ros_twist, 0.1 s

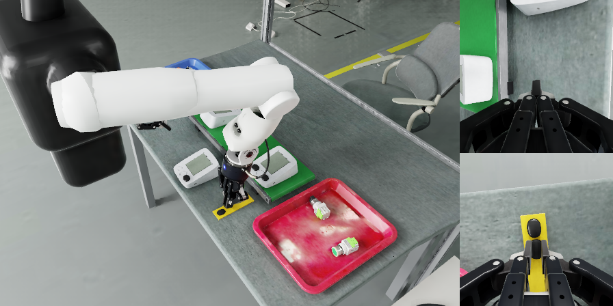R 283 -190 32, -18 2 -98, 7 100 1, 15. L 256 151 76, 55 -32 -77, -82 -3 -57, 0. Camera -60 -775 870, 37 62 -69, 86 -52 0

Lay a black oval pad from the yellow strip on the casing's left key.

right_twist: {linear: {x: -0.024, y: 0.043, z: 0.071}, angular: {x: 0.14, y: -0.08, z: -0.65}}
right_gripper: {position: 0.011}
left_twist: {linear: {x: 0.000, y: 0.000, z: 0.000}, angular: {x: 0.00, y: 0.00, z: 0.00}}
left_gripper: {position: 0.000}
